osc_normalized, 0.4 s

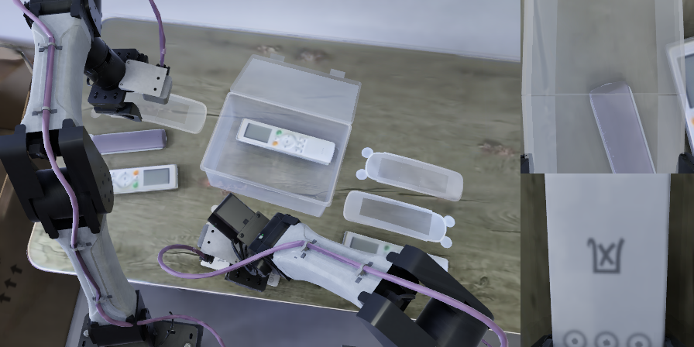R 154 68 34, 0 25 -97, 99 -16 -4, 42. L 395 285 167, 2 -30 -95, -100 6 -4, 58. Camera -13 15 949, 36 5 -93, 13 -99 0

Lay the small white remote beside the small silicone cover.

[0.000, 0.000, -0.073, -0.003, -0.002, 0.001, 0.41, 0.000, 0.000, 0.000, 0.000, 0.000, 0.000, 0.02]
